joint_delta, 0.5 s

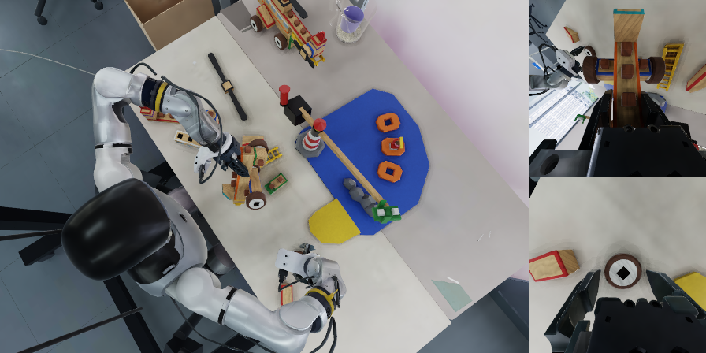R joints -91 -79 133 16 11 -41 39, 204 -251 21, -14 21 -97, 81 59 1, 66. L joints -100 74 -90 -22 27 -38 -20, 234 23 157, 15 -64 -75, 40 73 -55, 31. Camera 177 -135 900, 11 15 -98, 78 -63 0

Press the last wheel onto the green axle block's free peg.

R531495461492480512502502 L500500500500500500500469
